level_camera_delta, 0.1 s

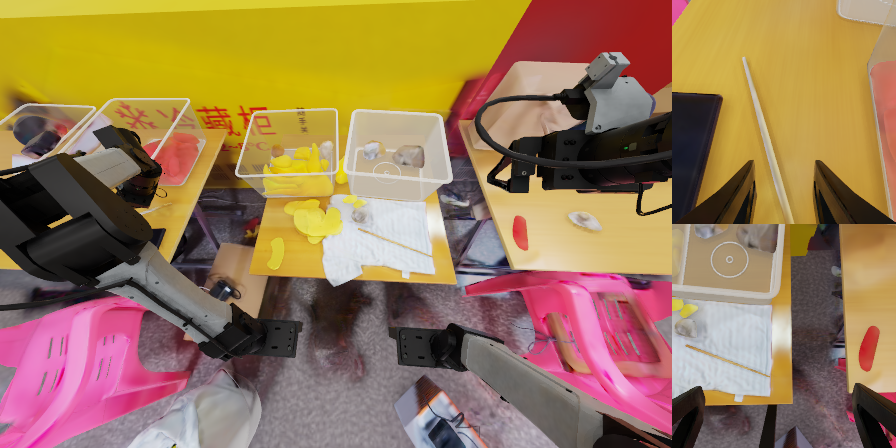R 293 241 197, 3 87 48, 100 -1 -4, 98. L -615 447 310, -78 62 -5, -9 -3 100, 39. Camera 509, -3 90 44, 100 4 0

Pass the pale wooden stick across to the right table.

R500500500 L478530482499492499503
